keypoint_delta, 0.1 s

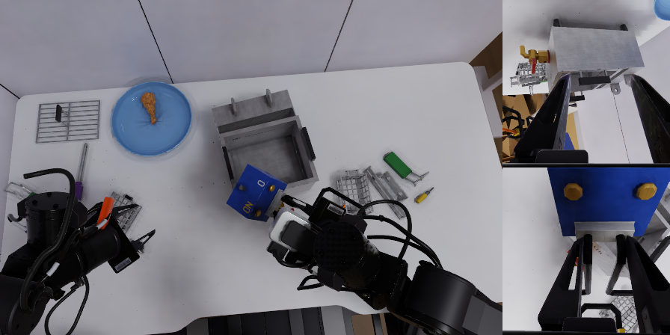R 53 562 87, -54 62 56, 49 -31 81, 33. L -192 623 77, 39 80 46, -57 -18 80, 50. Camera 837, 0 96 27, 100 0 0

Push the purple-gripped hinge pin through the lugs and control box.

R509483506526469558500491500 L450536513466504501487495532
